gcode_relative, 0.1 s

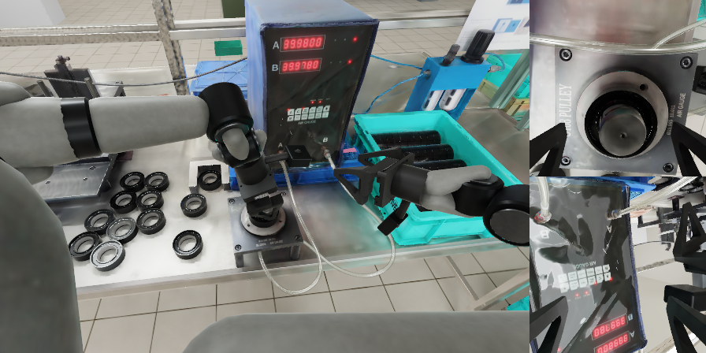R 434 -109 220, 71 64 -29, -64 76 12, 79. L 421 58 137, 7 -25 -96, -97 -25 -1, 83. Base. Camera 66 62 564, 70 -1 -71, -1 -100 0

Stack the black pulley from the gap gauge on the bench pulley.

T1 G91 G1 X0.0 Y0.0 Z0.0 A0.0 B0.0 C0.0 S80.0
T2 G91 G1 X11.6 Y16.7 Z5.1 A-0.4 B-0.6 C-0.3 S75.4
M100 (base) 0.0 0.0 -0.1
